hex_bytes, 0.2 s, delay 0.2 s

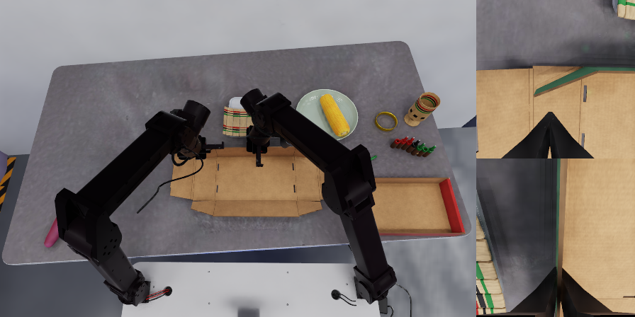R -5 821 395, -26 96 1, -2 1 -100, 2. L -161 766 359, 1 97 23, 100 -1 -1, 0. Camera 878, -5 91 41, 100 5 0

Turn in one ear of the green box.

800800800800800800FFF8F88338F68177B07FCFFF
